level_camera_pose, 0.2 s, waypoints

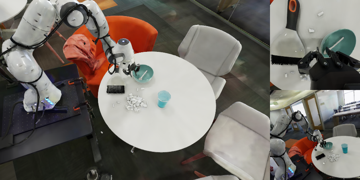R 2 999 824, 17 98 5, 94 -18 29, 36. Camera 1062, 1 83 56, 100 -2 0
R500750456517598505594482529036

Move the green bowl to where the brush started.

R501750456517598505595482527036
